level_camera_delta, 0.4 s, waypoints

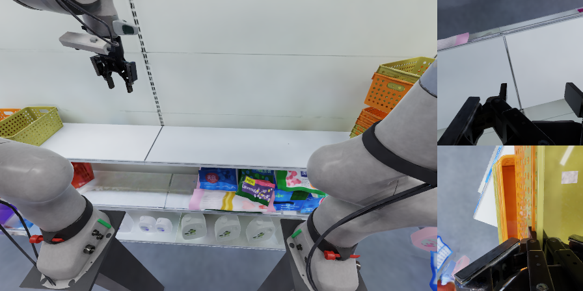R 736 236 557, -10 98 15, -42 -17 89, 6. L -344 283 605, -9 100 -1, -96 -9 26, 70. Camera 622, 0 68 74, 100 0 0

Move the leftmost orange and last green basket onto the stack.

R542554509498497501495 L500500500500500500501
